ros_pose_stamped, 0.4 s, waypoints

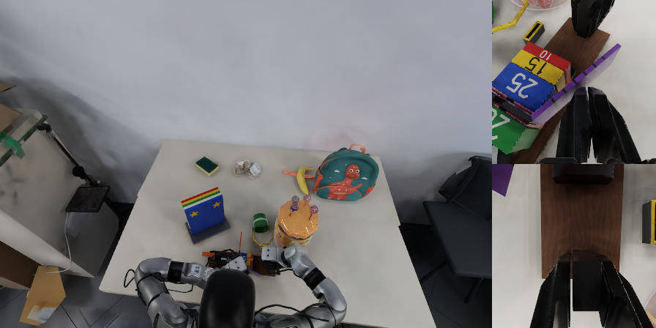R 258 -137 27, 2 42 -91, 100 -3 0, 14. L 212 -40 55, 34 -72 -60, -89 -45 3, 0. Camera -78 -38 1030, 64 3 -77, 8 -100 3
right_pose: {position: {x: 0.2578, y: -0.1370, z: 0.0270}, orientation: {x: -0.702, y: -0.679, z: -0.154, w: 0.148}}
right_gripper: {position: 0.0140}
left_pose: {position: {x: 0.2121, y: -0.0399, z: 0.0548}, orientation: {x: 0.764, y: -0.465, z: 0.373, w: 0.247}}
left_gripper: {position: 0.0000}

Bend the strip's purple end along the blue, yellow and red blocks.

right_pose: {position: {x: 0.2557, y: -0.1357, z: 0.0272}, orientation: {x: -0.700, y: -0.680, z: -0.154, w: 0.151}}
right_gripper: {position: 0.0000}
left_pose: {position: {x: 0.2248, y: -0.0400, z: 0.0606}, orientation: {x: 0.768, y: -0.450, z: 0.390, w: 0.236}}
